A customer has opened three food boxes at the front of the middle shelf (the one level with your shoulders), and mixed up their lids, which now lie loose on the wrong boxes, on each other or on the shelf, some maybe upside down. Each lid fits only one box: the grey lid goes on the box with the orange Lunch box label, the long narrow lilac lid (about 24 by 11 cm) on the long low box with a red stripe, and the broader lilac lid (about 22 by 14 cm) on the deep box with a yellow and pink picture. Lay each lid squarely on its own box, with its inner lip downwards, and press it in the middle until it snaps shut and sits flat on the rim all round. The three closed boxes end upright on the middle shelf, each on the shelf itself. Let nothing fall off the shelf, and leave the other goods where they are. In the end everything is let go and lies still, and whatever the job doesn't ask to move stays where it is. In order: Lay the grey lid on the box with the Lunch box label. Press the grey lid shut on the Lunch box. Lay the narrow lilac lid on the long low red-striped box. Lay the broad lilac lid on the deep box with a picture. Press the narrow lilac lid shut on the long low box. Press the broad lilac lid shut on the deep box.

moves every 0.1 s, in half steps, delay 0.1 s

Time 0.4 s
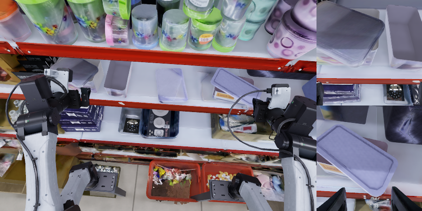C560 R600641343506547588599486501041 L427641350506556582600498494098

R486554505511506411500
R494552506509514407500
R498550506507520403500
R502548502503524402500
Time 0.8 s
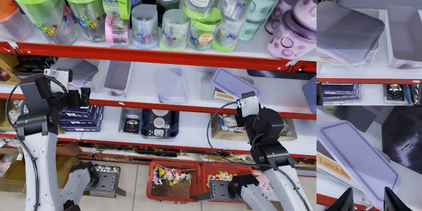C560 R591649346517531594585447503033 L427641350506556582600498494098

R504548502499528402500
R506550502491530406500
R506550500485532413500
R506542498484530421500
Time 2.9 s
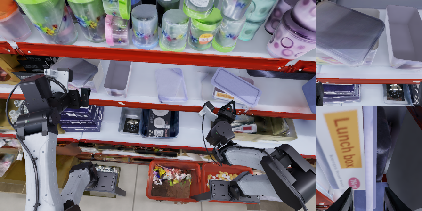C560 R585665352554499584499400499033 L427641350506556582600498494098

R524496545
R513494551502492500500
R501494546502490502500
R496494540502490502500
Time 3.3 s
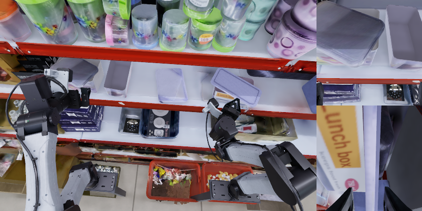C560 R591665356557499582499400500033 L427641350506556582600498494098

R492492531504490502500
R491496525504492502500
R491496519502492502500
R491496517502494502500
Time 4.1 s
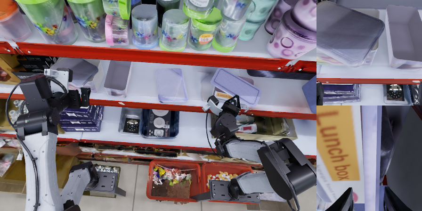C560 R591664360555499584499400499033 L427641350506556582600498494098

R498500504
hold
hold
hold
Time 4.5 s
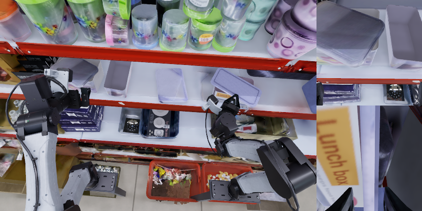C560 R590664360554498584499400499033 L427641350506556582600498494098

hold
R500500500500500502473
R500500500500500502473
R500498500500500502489
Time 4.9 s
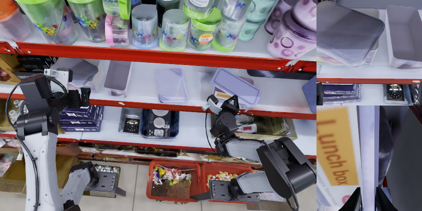C560 R590664360554498584499400498013 L427641350506556582600498494098

hold
hold
hold
R500488498
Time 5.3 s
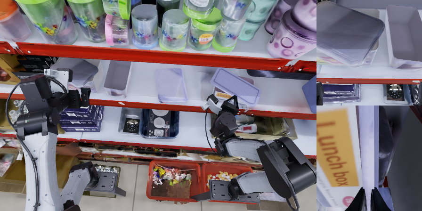C560 R590664361554499584500400499008 L427641350506556582600498494098

R500476498500500498500
R485458487506492506500
R467444478511484515500
R435426453522470539500
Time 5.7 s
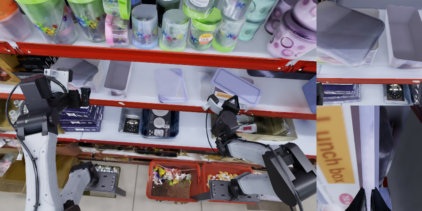C560 R590662359553501585500400501008 L427641350506556582600498494098

R406416435529456560500
R394416426532450578500
R394424426529452589500
R386444432517452593492
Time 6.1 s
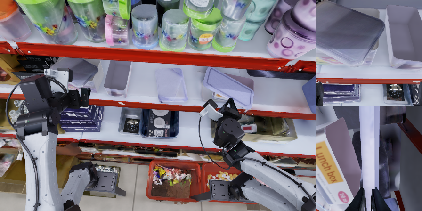C560 R577652348532505595524403497009 L427641350506556582600498494098

R382462436505452596491
R378480439493456597491
R375490441483458597491
R367500447471460596492
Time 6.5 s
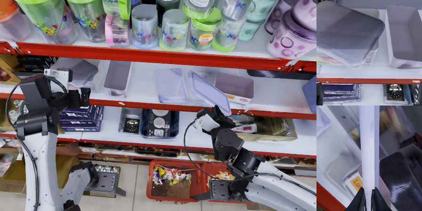C560 R558648338502515599559420511009 L427641350506556582600498494098

R363510453463460594491
R358510472459462594491
R355516484455462591491
R352508504453460589491
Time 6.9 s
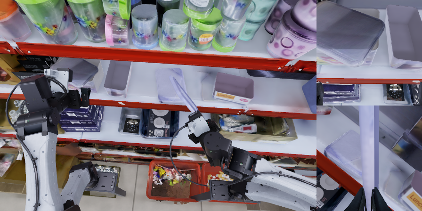C560 R537651332473527593582456536009 L427641350506556582600498494098

R353496516455458589491
R358492536455456585491
R362492546452456581491
R367490555450452579491
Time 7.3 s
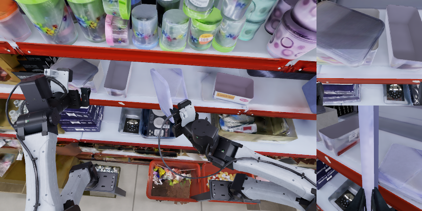C560 R516651339446526580583504555009 L427641350506556582600498494098

R371484557448450577491
R379486561444448573491
R381486561440448569491
R389492564433448564492
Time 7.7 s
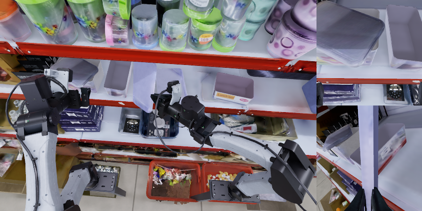C560 R497649353424516562561548562009 L427641350506556582600498494098

R396496568427448560492
R406504575421452552492
R414512581416454547492
R429528586412462535492
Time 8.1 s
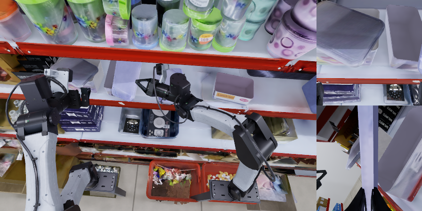C560 R481649370409508541529583548009 L427641350506556582600498494098

R439544591407466527492
R454552573421474518492
R465552552439480513492
R477536519462484508492
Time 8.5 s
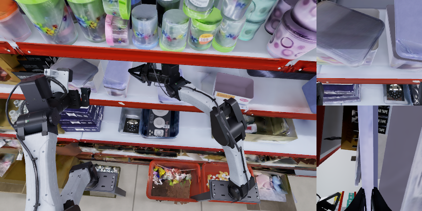C560 R472655387404510526513599510009 L427641350506556582600498494098

R484518503480490507492
R492508494492492504492
R494508498
R494508500
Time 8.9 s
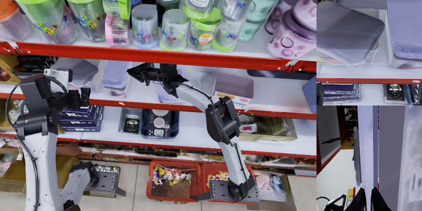C560 R470658388403510520509600497008 L427641350506556582600498494098

R494508502
R496512502
R498512502
R498508500
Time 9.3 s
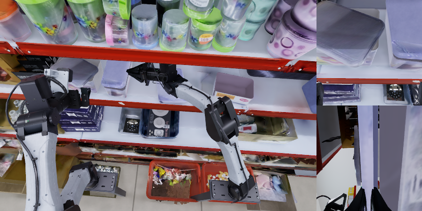C560 R470658388402509519509600498008 L427641350506556582600498494098

hold
hold
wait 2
R502506500
R506510502500500502492
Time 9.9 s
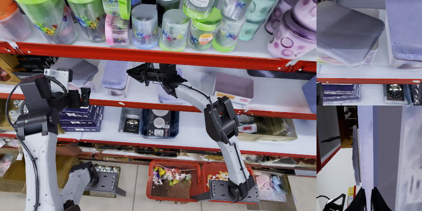C560 R470659388402509519509600498008 L427641350506556582600498494098

R506520500500500504492
R506534500
R504550500490500499492
R504556500488500499492
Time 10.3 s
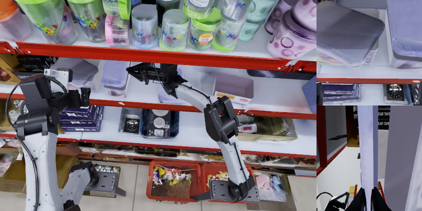C560 R470656388402503519504600504008 L427641350506556582600498494098

R504550498488500499492
R504542498488500497492
R504534498488500497492
R504530498490500497492
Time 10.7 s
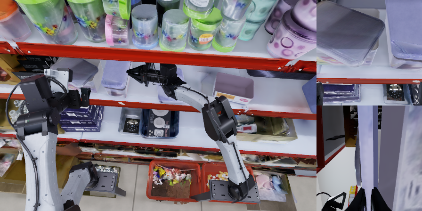C560 R470660388402503519503600503008 L427641350506556582600498494098

R506530498490500497492
R504530498492500496492
R504524500492500496492
R502514500
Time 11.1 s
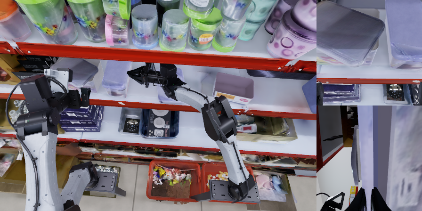C560 R470662388402504518504600500008 L427641350506556582600498494098

R502508500
R502506500
hold
hold
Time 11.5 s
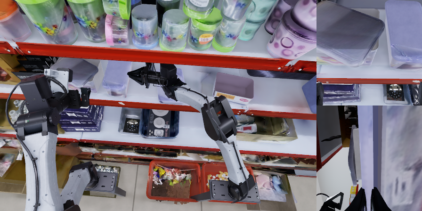C560 R470663388402505518504600499008 L427641350506556582600498494098

hold
R500502500500502500514
R500502500500502500509
R500502500500502500506
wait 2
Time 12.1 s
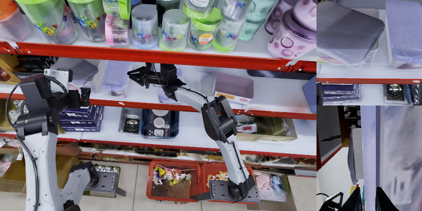C560 R470663388402505518504600499017 L427641350506556582600498494098

hold
hold
R508500500
R516502499500498500500
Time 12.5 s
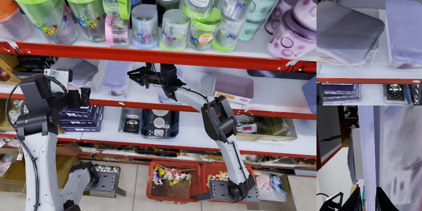C560 R470663388402504518504600499017 L427641350506556582600498494098

R528502498
R538504498
R532502500
R518496499
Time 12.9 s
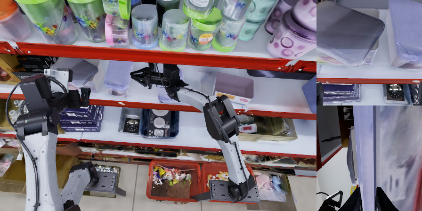C560 R475666388402506519505600497017 L427641350506556582600498494098

R502470494506496504500
R495466490506496504500
R495466490506496504500
R495464490508496504500
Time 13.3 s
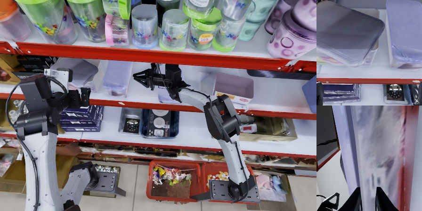C560 R476668389402507520506600495017 L427641350506556582600498494098

R495464490508496504500
R498466492506496504500
R498466494506498504500
R500470498506498504500
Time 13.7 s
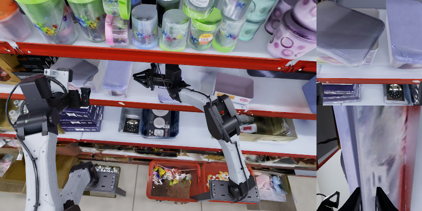C560 R476668388402507519506600496017 L427641350506556582600498494098

R500476500506500502500
R500486502
R498492502
R498492504
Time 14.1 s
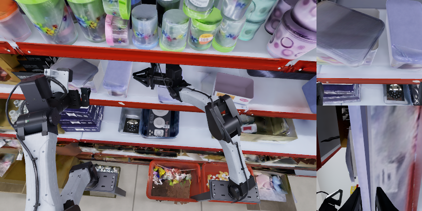C560 R476665388402506518505600497017 L427641350506556582600498494098

R500494504
R500496502
hold
hold
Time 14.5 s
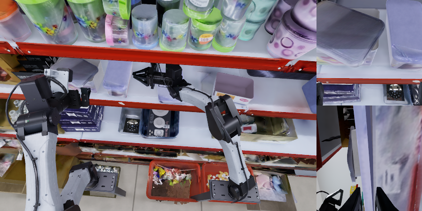C560 R476664388402505518505600498017 L427641350506556582600498494098

R504482502 L492504502505496488460
R506464502 L484508503511490473460
R498442498 L478516505517486451460
R488424495 L478516505522486433473
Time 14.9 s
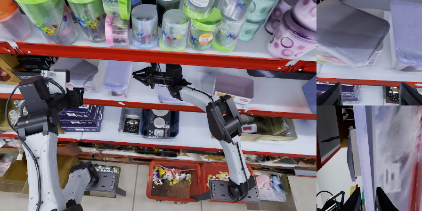C560 R476663388402507518506600496017 L424643351505554584600493498053

R476440501502508496500 L482518505522490421485
R468466510499516490500 L490518505521494413500
R447490517495528482500 L494516504519500409500
R429502524493538474500 L496518504517502405500
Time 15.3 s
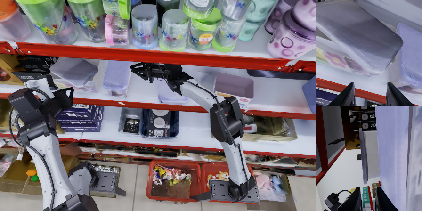C560 R474653389403511521510599494017 L416646353510539592591460507033

R426514532494544472500 L494520506513506401500
R428542544494546472500 L496522504511510399500
R449582549490540472500 L496522504505514400500
R465602550489534477500 L498522502501516402500
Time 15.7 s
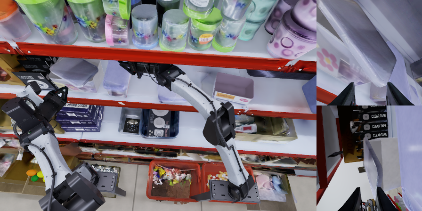C560 R463645388408521534519598491017 L411650356521521596566425502033

R500500500500500500500 L500500500500500500500
R500500500500500500500 L500500500500500500500
R503524482492492494500 L492478502511498517500
R497518488492496494500 L492476504511500509500
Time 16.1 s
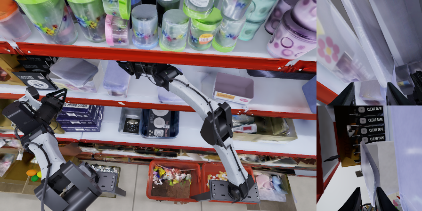C560 R462646389410524537521597490017 L410652356524517596552415502033

R498508496 L500494502
R498506498 L502496502
R498504498 L500496502
R496504498 L500496500
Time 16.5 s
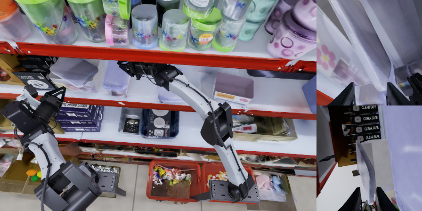C560 R462647388410526536523597488017 L409651356524515596554416500033

R492522502 L498498502501504488500
R488540509498502496500 L496498502501506478500
R487558517498506494500 L498506504500510460500
R487576527498510494500 L500512502497512448500
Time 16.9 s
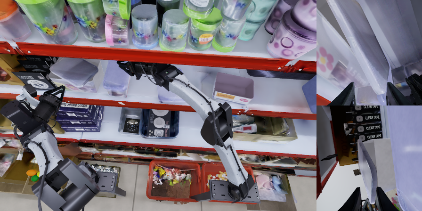C560 R462646388410525536522597489017 L408650358526512596550414498033

R484586531498510492500 L506520502493516438500
R484608533493512488500 L510524501488518435500
R484614531491510488500 L510522501487518437500
R485602527491510490500 L508520502487516439500
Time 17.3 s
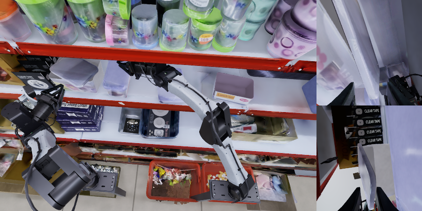C560 R461648391411524538521597490017 L408651359534504594529405493033

R487602519491508488500 L504520500487512447500
R489612515489508487500 L502520498485508453500
R491638513483506483500 L502518496486506465500
R490664509479506479500 L502512496489504479500
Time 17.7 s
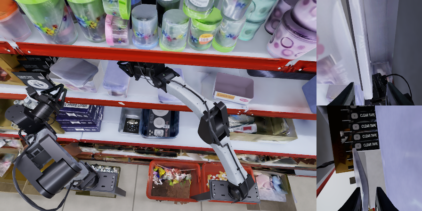C560 R461652392412524540522597490017 L408652360539498592508400495033

R494700504470506472500 L502508496493502486500
R498724502466506468500 L500506496496502492500
R506744494464506464500 L500506496
R513790487456508456500 L500506496
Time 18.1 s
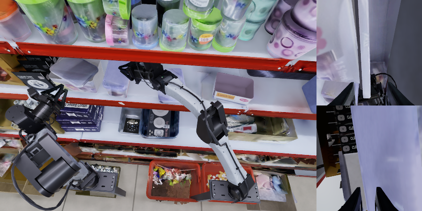C560 R461660393413529540525596485017 L408653360540498592501400498033

R513786487458508456500 L500506496
R511778487458506458500 L500504498
R513776487458508458500
R513774487458508458500
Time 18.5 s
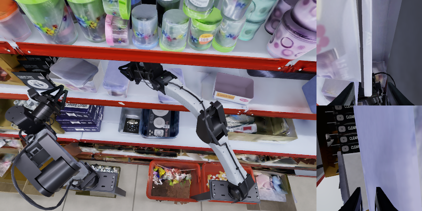C560 R461661393413529540526596486016 L408653360540498591500400498033

R513774487458508458500
R513774487458508458500
R513774489458508458500
R513774487458508458500
R506630494481502481515 L509500520
R500488500504496504515 L518498539
R502488498502496506508 L521496549
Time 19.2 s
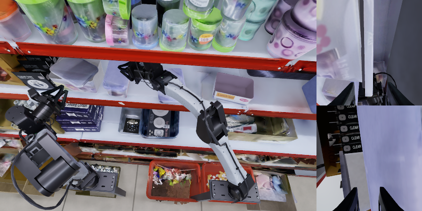C560 R461659393413528540525596487027 L409654361541499591499400499033

R504492498500498504500 L517488551504496504500
R516478493500496508500 L504480544506494508500
R530468490503496512500 L498474538508494508500
R557464487503496514500 L496472528509494510500
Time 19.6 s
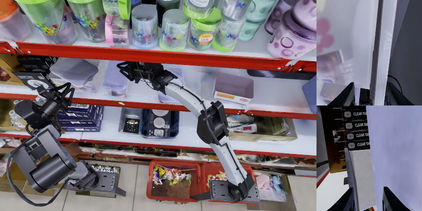C560 R460656392411524538522597491031 L413657366542500591496400502033

R583468487501496514500 L497474520509496510500
R605486486497494514500 L497474516509496510500
R615502482495492512500 L497474514508496508500
R627520475493492510500 L499474514508498508500
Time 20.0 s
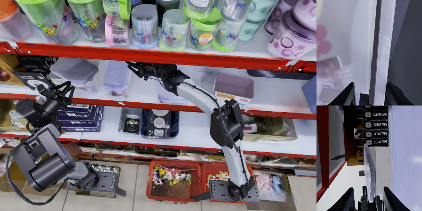C560 R474647390408511538512599498031 L412656367541500591497400502033

R634526469492490508500 L499474514508498508500
R644526466492490506500 L499476510506498508500
R648524464492488506500 L498484506504498506500
R648522462492488506500 L500492502
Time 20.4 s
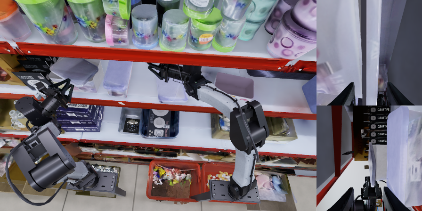C560 R497646388407505536505600501031 L412654369540499592499400499033

R644524458490486505500 L502496500
R644528456490486505500 L502496498
R642526456490486505500 L502496498
R620528459490486503500 L502496498
